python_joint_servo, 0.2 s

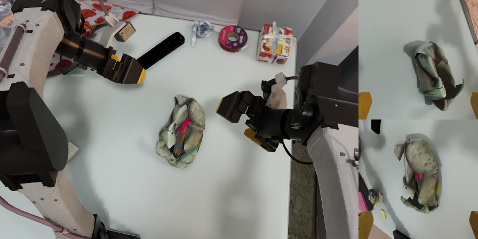R joints -2 89 69 -56 -37 16, 318 -89 160, 21 61 -77, -15 -76 -64, 93. L joints 17 119 104 -81 46 43, 398 175 160, 14 -70 -70, -45 -67 59, 93. Camera 97 -1 701, 35 7 -93, 19 -98 0
right.servo_j([-0.031, 1.548, 1.204, -0.986, -0.654, 0.275])
right.gripper.move(0.093)
left.servo_j([0.293, 2.071, 1.808, -1.409, 0.797, 0.742])
left.gripper.move(0.093)

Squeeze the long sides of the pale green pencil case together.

finish()
